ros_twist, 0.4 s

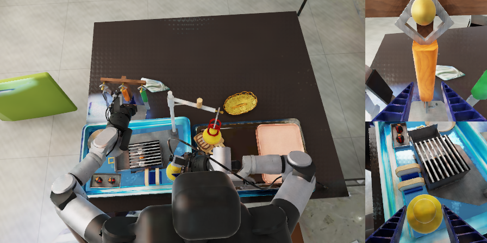R 290 54 148, 18 69 -70, 97 -26 0, 59. L 637 255 193, 93 -15 -33, -15 -99 1, 47. Camera 6 25 1356, 38 -2 -92, -7 -100 -1

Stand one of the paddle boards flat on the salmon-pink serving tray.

right_twist: {linear: {x: -0.010, y: -0.032, z: 0.050}, angular: {x: 0.00, y: 0.00, z: 0.00}}
right_gripper: {position: 0.060}
left_twist: {linear: {x: -0.061, y: 0.011, z: 0.011}, angular: {x: 0.00, y: 0.00, z: 0.00}}
left_gripper: {position: 0.048}
